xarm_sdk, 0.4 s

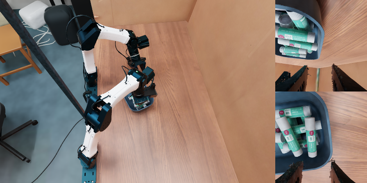R 294 38 128, 4 0 -100, 22 -98 1, 32. L 326 234 120, 23 -62 -75, 90 42 -7, 31. Camera 242 -423 1034, 5 50 -87, 99 -10 -1
right.set_servo_cartesian([293.7, 37.7, 128.1, 179.4, -2.3, 12.6])
right.set_gripper_position(314)
left.set_servo_cartesian([325.6, 234.4, 119.9, -175.0, 41.0, 118.4])
left.set_gripper_position(302)

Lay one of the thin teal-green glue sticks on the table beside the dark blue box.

right.set_servo_cartesian([298.2, 43.2, 122.1, 179.5, -4.1, 11.9])
right.set_gripper_position(304)
left.set_servo_cartesian([326.4, 225.6, 109.8, -168.5, 47.0, 125.5])
left.set_gripper_position(286)
